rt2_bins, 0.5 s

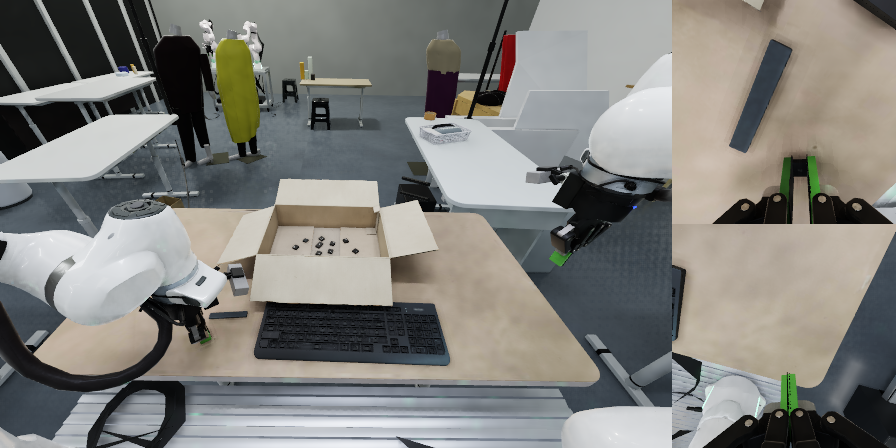R 314 -474 214, 0 0 -100, 34 -94 0, 0. L 254 269 17, 0 0 -100, -84 -54 0, 14. Camera -53 -23 574, 79 -1 -61, 0 -100 2

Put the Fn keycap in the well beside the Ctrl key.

0 128 128 128 128 128 128 254 124 96 162 128 124 97 255
